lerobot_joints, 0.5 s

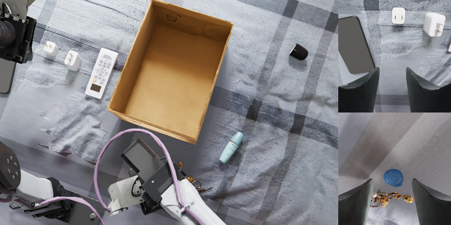R joints 64 102 61 -45 -10 -66, 137 21 26, -12 14 -98, 77 64 0, 57. L joints 34 100 85 -59 11 32, 306 437 144, 34 0 -94, 1 -100 0, 40. Camera 140 13 965, 17 6 -98, 33 -94 0
{"right_j1.pos": 63.9, "right_j2.pos": 102.0, "right_j3.pos": 61.1, "right_j4.pos": -44.8, "right_j5.pos": -9.6, "right_j6.pos": -65.9, "right_grip.pos": 66, "left_j1.pos": 33.9, "left_j2.pos": 100.0, "left_j3.pos": 85.4, "left_j4.pos": -58.9, "left_j5.pos": 10.9, "left_j6.pos": 31.5, "left_grip.pos": 46}

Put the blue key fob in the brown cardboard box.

{"right_j1.pos": 64.0, "right_j2.pos": 102.7, "right_j3.pos": 61.8, "right_j4.pos": -45.3, "right_j5.pos": -9.7, "right_j6.pos": -65.8, "right_grip.pos": 67, "left_j1.pos": 34.1, "left_j2.pos": 97.8, "left_j3.pos": 85.1, "left_j4.pos": -59.3, "left_j5.pos": 12.9, "left_j6.pos": 31.9, "left_grip.pos": 46}
